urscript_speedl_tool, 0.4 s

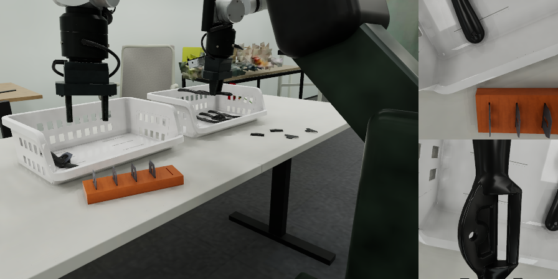R 22 164 1046, -9 99 5, 52 0 86, 20. L -252 152 660, -5 100 -5, 90 7 43, 57. Camera 307, 0 30 95, 100 0 0

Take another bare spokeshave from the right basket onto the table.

speedl(in_tool([-0.116, -0.103, -0.137, 0.05, -0.01, -0.38]), a=5) # right
rq_move(255) # right
speedl(in_tool([0.000, 0.000, 0.000, 0.00, 0.00, 0.00]), a=5) # left
rq_move(89) # left
